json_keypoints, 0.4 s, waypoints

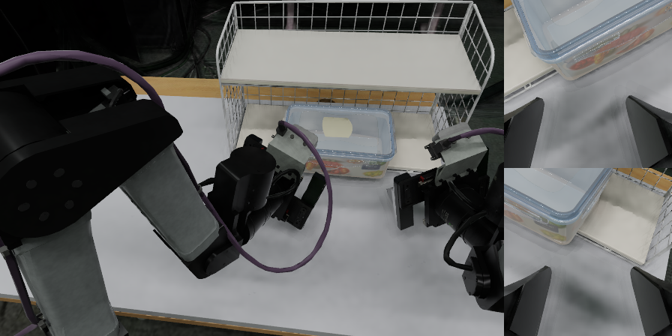R 342 -188 52, 90 37 -25, 41 -90 16, 87. L 335 27 43, 87 -37 -32, -44 -88 -19, 86. Camera -78 -2 563, 64 14 -76, 14 -99 -6
{"right": {"points": [234.1, -232.3, 82.2, 319.5, -140.3, 43.7, 363.5, -235.9, 60.5]}, "left": {"points": [230.2, 71.2, 81.3, 311.9, -19.6, 33.4, 358.3, 73.9, 53.1]}}

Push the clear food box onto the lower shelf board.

{"right": {"points": [227.9, -249.3, 115.2, 341.4, -192.4, 81.1, 344.5, -299.4, 81.2]}, "left": {"points": [215.0, -43.6, 79.5, 334.0, -95.9, 60.7, 333.2, 10.7, 61.6]}}
